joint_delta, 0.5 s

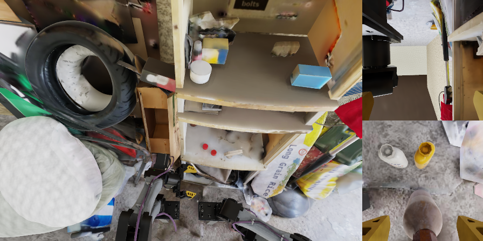R joints -119 170 42 30 -25 -111, -14 -315 215, 43 -11 -90, -18 -98 4, 59. L joints -7 54 17 -39 66 -105, 108 -18 598, -2 -92 -39, 100 -3 1, 92. Camera -120 21 1482, 54 3 -84, 3 -100 -1

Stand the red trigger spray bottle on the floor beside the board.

R482407444412503467502 L500500500500500500501
